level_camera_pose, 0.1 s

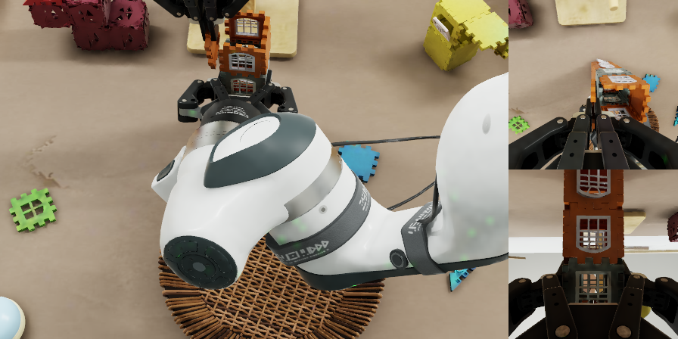R -12 754 575, 10 41 91, -99 0 11, 54. L -52 669 580, 10 100 -2, 99 -10 -12, 6. Camera 867, 0 86 51, 100 0 0
R497689394510541591401500511054 L487667395510600498599490488006

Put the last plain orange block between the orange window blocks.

R497689394510540591401500511015 L488667396510600498599490488000
